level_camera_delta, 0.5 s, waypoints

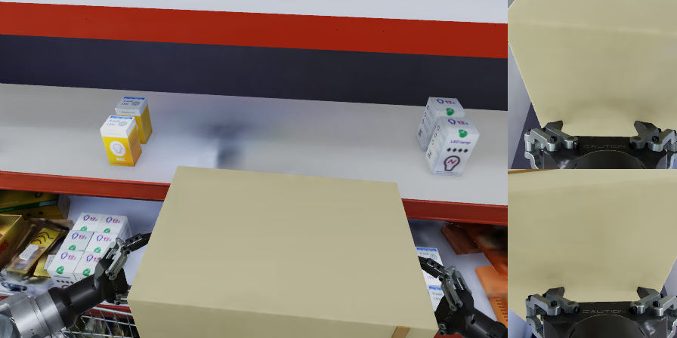R 268 572 412, -65 4 76, 1 -100 7, 101. L -156 568 449, 76 5 65, -1 100 -7, 101. Camera 913, 1 63 77, 100 -2 0

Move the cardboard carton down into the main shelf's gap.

R460566484502491506499 L531564479501510494499
